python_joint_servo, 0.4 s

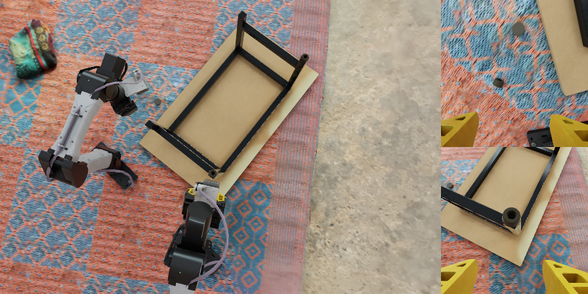R joints 29 51 88 -83 0 0, 159 -128 341, 60 35 -72, 51 -86 0, 55. L joints 23 71 71 -81 5 39, 205 295 187, 18 -1 -98, -27 -96 -4, 56. Camera 147 -187 1366, 13 12 -98, 69 -73 0
right.servo_j([0.514, 0.894, 1.527, -1.440, -0.004, -0.007])
right.gripper.move(0.055)
left.servo_j([0.404, 1.240, 1.234, -1.408, 0.083, 0.685])
left.gripper.move(0.056)

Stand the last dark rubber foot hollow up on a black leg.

right.gripper.move(0.056)
left.servo_j([0.438, 1.476, 0.979, -1.129, -0.127, 1.104])
